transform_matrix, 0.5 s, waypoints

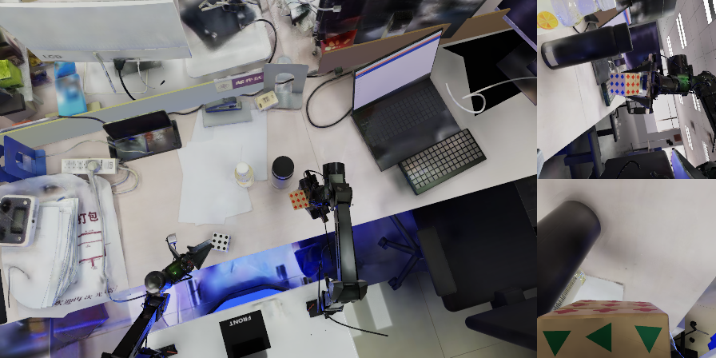R 358 -316 175, 21 38 -90, -97 -6 -25, 57. L 300 13 188, 40 -92 -4, -22 -13 97, 87. Camera 206 -150 1444, 19 -6 -98, -29 -96 0
right matrix: 0.151 -0.965 0.213 0.358 -0.922 -0.060 0.383 -0.316 -0.357 -0.254 -0.899 0.175; gripper: 0.057
left matrix: 0.892 -0.216 0.397 0.300 0.376 -0.131 -0.917 0.013 0.250 0.968 -0.036 0.188; gripper: 0.087

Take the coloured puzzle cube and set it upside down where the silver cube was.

right matrix: 0.208 -0.969 0.133 0.439 -0.956 -0.230 -0.182 -0.450 0.207 -0.090 -0.974 0.113; gripper: 0.016
left matrix: 0.892 -0.217 0.397 0.300 0.376 -0.131 -0.917 0.013 0.252 0.967 -0.035 0.188; gripper: 0.088
